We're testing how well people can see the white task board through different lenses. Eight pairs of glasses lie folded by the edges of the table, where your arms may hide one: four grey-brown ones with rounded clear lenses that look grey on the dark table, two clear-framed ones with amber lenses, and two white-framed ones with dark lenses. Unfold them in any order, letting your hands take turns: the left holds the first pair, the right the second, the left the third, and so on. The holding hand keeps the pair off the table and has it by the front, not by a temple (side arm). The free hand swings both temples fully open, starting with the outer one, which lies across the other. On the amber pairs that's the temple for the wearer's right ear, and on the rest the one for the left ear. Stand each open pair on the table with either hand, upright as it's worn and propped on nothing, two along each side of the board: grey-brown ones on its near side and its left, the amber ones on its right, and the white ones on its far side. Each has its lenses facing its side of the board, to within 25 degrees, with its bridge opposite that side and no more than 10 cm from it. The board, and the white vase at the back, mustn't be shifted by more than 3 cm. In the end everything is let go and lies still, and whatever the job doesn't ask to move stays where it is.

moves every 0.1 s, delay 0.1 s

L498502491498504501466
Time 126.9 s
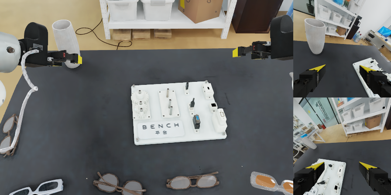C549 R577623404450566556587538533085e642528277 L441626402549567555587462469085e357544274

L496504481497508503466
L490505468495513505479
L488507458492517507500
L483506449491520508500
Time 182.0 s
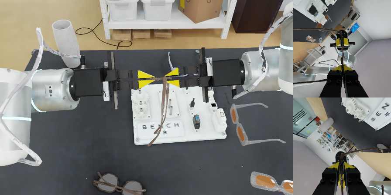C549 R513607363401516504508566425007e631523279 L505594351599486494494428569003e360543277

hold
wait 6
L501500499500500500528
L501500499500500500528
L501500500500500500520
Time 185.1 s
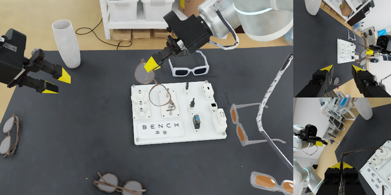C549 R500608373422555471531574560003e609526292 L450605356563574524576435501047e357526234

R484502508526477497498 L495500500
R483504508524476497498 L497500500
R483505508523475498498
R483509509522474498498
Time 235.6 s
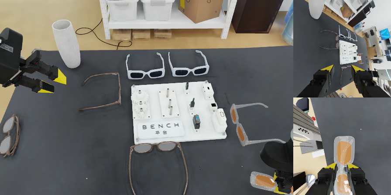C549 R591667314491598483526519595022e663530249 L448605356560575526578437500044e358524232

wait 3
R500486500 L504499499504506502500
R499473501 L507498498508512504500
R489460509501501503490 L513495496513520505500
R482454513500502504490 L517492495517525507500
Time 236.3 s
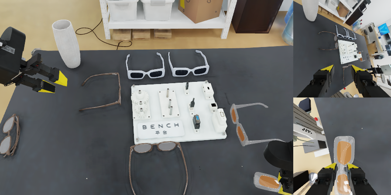C549 R591662313492598480528521594022e665530246 L449605355560576524580442485044e358525233

R465457521496506507490 L519491495518527507500
R450462527493509509490 L520491495519528507500
R443468531491511509490 L519491495519528508500
R438471532490512509490e452478541 L520491494518528508500
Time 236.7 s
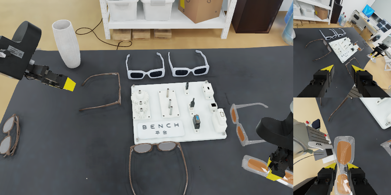C549 R574646319475592470537538585022e657525251 L456603352560577520567464436044e357526237

R437473533489513509490e453484541 L520489496518528507500
R437474532489513510490 L520490496519528507500
R438475532489513510490 L520490496519528507500
R437476531488513510490 L520490494519528508500
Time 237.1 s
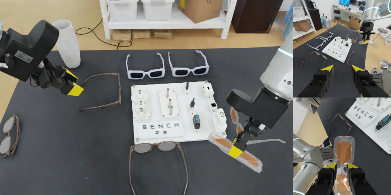C549 R552637327457582463544555571022e642520264 L461600350559579517541488410044e356528240

R437476531488513511490 L520489495519528508500
R437476531488513511490 L521489495519528507500
R438476530488513511490 L521489495519528507500
R437477529488513511490 L521490494518528507500
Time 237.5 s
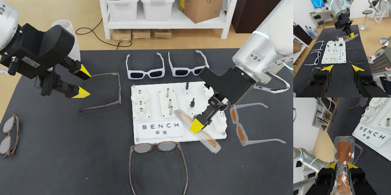C549 R528627338437566459546574549022e630521276 L468598347556581515501518402044e355530245

R437477528488513511490 L521489494519529507500
R437478527488513511490 L521489495519529507500
R442479525489512510490 L521490494519528508500
R447482521490510509490 L522489494519528507500
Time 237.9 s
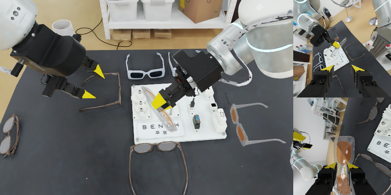C549 R504617348420548463540588526022e620524286 L474596345553584515459541418044e355531250

R461487515493507506490 L522489493519529507500
R473492510495505504490 L522491493519528508500
R486495505498502502490e497506507 L527504496516524506500
R495499502 L532516499513520505500
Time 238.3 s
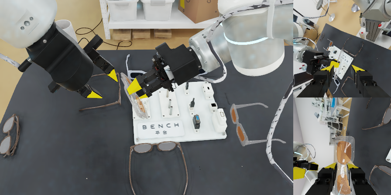C549 R490613354413538467535593513022e614527291 L481594343549585518427551454044e355534257

R498499500 L528523500506512502500
L523521500501506500500
L512512501
L507504500
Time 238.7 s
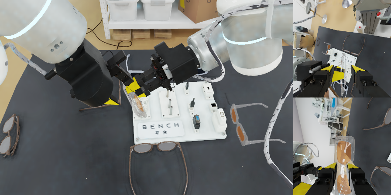C549 R490612354413537467535593513022e615528292 L489602344548586518420552470044e356539268

L503499500
L502499499
L502499499
L502499499
hold
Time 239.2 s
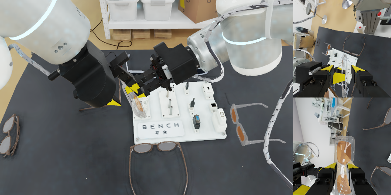C549 R489612354413537467535593513022e615528292 L490602344549585518420552470044e356540270

hold
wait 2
L510507505500499498500
L519514511
L520519509
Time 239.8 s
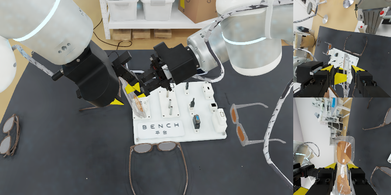C549 R489612354413537467535593513022e615528292 L492603345549585519421553470044e357541272

L517516506
L512513504
L509512503
L501511497
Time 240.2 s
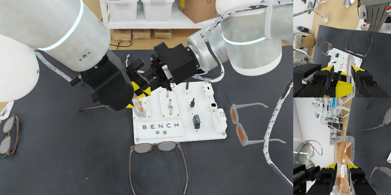C549 R490613355413538467535593513022e615528292 L498609348550584519421554470044e359546280

R498497499 L494512490
R497496498 L492512484
R498495499 L493512482
R498495499 L493503485
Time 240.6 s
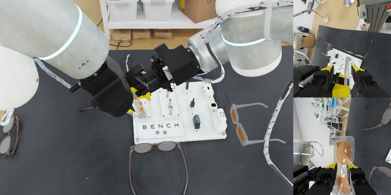C549 R490614355413538467535593513022e614528293 L497611345551584519421554470044e358546279

R500498500 L491495489
R502502501 L493490510
R502503501 L496492526
R502503501 L501501523
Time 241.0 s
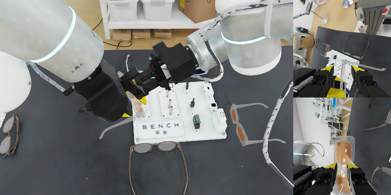C549 R489612354413537467534593514022e614528292 L494610344550585518421553470044e357544276

R502502501 L505511510
R501502500 L502516486
L498514471
L496510471
